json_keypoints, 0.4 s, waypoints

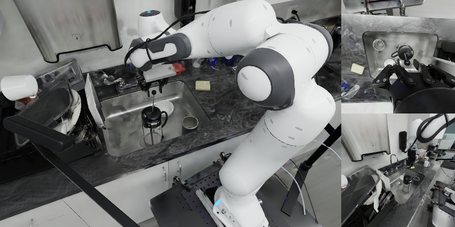R 487 99 210, 0 -1 -100, 12 99 -1, 52. Camera -167 375 863, 58 -32 -75, -48 -88 0
{"arm": {"points": [487.0, 99.9, 330.5, 482.5, 63.3, 210.8, 490.8, 134.6, 210.2]}}

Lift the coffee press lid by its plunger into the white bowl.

{"arm": {"points": [487.3, 100.6, 330.7, 484.8, 84.8, 210.7, 488.6, 116.0, 210.6]}}
